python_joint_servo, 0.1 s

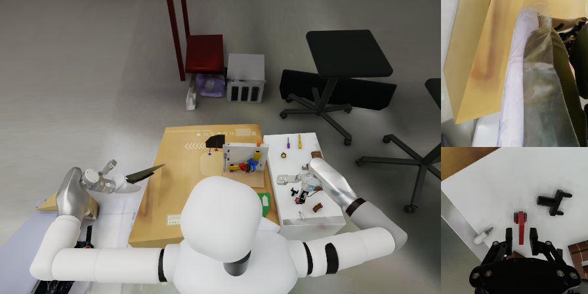R joints 38 68 -56 -101 -29 -37 76, 347 -351 47, 0 0 -100, 92 -39 0, 23. L joints -38 85 55 -82 -31 0 -66, 384 417 113, 19 -48 -86, 19 -84 51, 70. Camera -160 33 1250, 56 -1 -83, -4 -100 -1
right.servo_j([0.664, 1.189, -0.971, -1.758, -0.504, -0.638, 1.320])
right.gripper.move(0.023)
left.servo_j([-0.656, 1.478, 0.952, -1.432, -0.547, 0.007, -1.152])
left.gripper.move(0.070)

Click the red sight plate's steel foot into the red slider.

right.servo_j([0.659, 1.179, -0.979, -1.747, -0.520, -0.636, 1.306])
right.gripper.move(0.024)
